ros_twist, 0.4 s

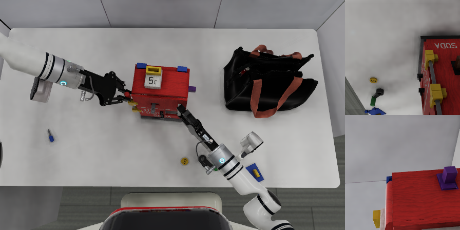R 336 -38 165, 77 64 0, 0 0 -100, 50. L 374 117 216, -8 -71 -70, 99 -12 0, 13. Camera 147 -11 866, 25 0 -97, -1 -100 0

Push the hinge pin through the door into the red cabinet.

right_twist: {linear: {x: 0.000, y: 0.000, z: 0.000}, angular: {x: 0.00, y: 0.00, z: 0.00}}
right_gripper: {position: 0.006}
left_twist: {linear: {x: 0.001, y: 0.000, z: -0.019}, angular: {x: 0.00, y: 0.00, z: 0.00}}
left_gripper: {position: 0.000}
